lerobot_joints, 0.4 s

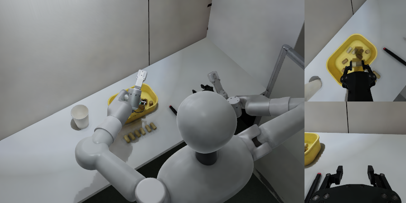R joints 20 91 -53 -124 85 -7 -28, 467 -326 126, 90 9 -42, 10 -99 0, 48. L joints -89 17 99 -74 -107 46 22, 577 -31 100, 46 -31 -83, -65 -75 -8, 38. Camera -460 494 1695, 51 -30 -81, -51 -86 0
{"right_j1.pos": 19.9, "right_j2.pos": 91.2, "right_j3.pos": -52.7, "right_j4.pos": -123.9, "right_j5.pos": 84.9, "right_j6.pos": -6.5, "right_j7.pos": -28.5, "right_grip.pos": 68, "left_j1.pos": -89.1, "left_j2.pos": 16.9, "left_j3.pos": 99.0, "left_j4.pos": -74.2, "left_j5.pos": -106.8, "left_j6.pos": 46.1, "left_j7.pos": 22.3, "left_grip.pos": 54}

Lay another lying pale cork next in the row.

{"right_j1.pos": 19.9, "right_j2.pos": 91.2, "right_j3.pos": -52.7, "right_j4.pos": -123.9, "right_j5.pos": 84.9, "right_j6.pos": -6.5, "right_j7.pos": -28.5, "right_grip.pos": 69, "left_j1.pos": -95.0, "left_j2.pos": 15.4, "left_j3.pos": 105.1, "left_j4.pos": -77.8, "left_j5.pos": -89.9, "left_j6.pos": 50.7, "left_j7.pos": -4.1, "left_grip.pos": 44}
